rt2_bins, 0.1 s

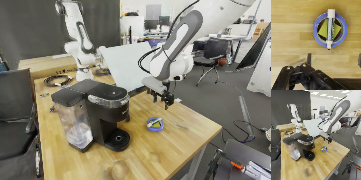R 517 -128 145, -1 -1 -100, 98 -19 0, 83. Camera 216 411 584, 59 -64 -49, -74 -67 -1

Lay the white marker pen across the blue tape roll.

0 128 128 127 128 128 128 0
